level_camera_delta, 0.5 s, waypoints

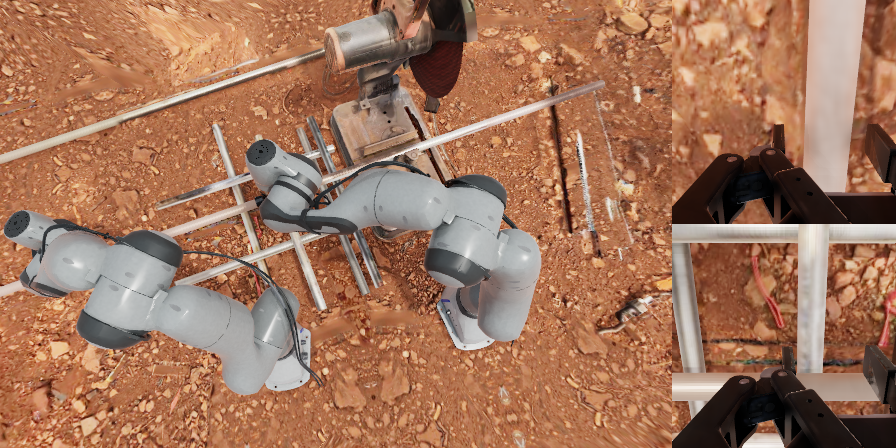R -164 1080 397, 0 100 0, -94 0 -35, 50. L -744 1168 254, 0 100 -1, -35 0 94, 56. Camera 1264, 0 96 30, 100 0 0

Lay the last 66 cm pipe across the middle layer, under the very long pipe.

R500500500500500500501 L503456501500500499499
